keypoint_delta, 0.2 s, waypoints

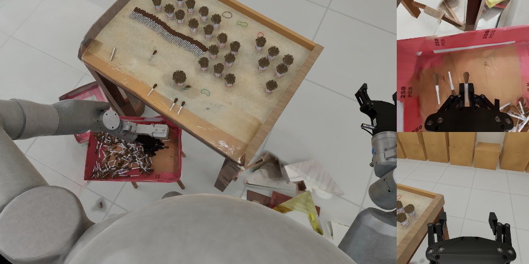R 438 593 297, 26 27 93, 96 -1 -27, 69. L -139 960 270, 56 83 -6, -10 0 -99, 6. Camera 791, 0 95 32, 100 0 0

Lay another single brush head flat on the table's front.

L499502499502500506500500494
